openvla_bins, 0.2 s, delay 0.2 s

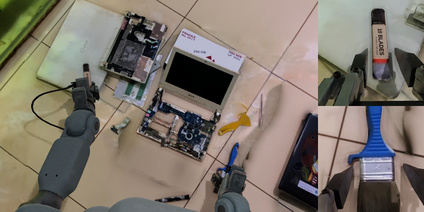R 244 252 1435, 12 -13 98, 95 31 -8, 70. L -264 -81 1491, -10 -48 87, 99 -15 3, 37. Camera 1467, 0 -26 -97

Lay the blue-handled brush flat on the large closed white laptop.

129 128 128 128 128 129 82 139 132 115 126 134 150 95
